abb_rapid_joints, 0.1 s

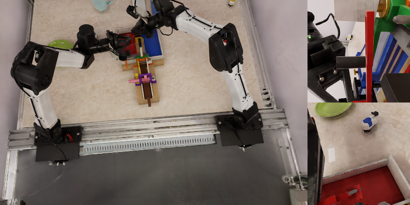R joints 35 137 114 -22 -41 -21, 434 36 108, 7 84 -53, 96 -19 -18, 0. L joints -27 119 57 47 47 83, 385 62 108, 24 -95 -18, -34 8 -94, 17. Camera -143 -11 912, 28 -2 -96, -8 -100 0
T_ROB_R: MoveAbsJ [34.9,137.1,114.1,-22.1,-40.9,-20.9], vmax, fine, tool0;
T_ROB_R: g_MoveTo 0.0;
T_ROB_L: MoveAbsJ [-27.3,119.0,56.5,47.4,47.1,83.5], vmax, fine, tool0;
T_ROB_L: g_MoveTo 17.2;

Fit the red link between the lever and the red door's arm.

T_ROB_R: MoveAbsJ [34.8,137.4,114.4,-22.6,-40.9,-20.9], vmax, fine, tool0;
T_ROB_L: MoveAbsJ [-28.1,116.5,55.9,43.2,46.0,86.4], vmax, fine, tool0;
T_ROB_L: g_MoveTo 2.8;
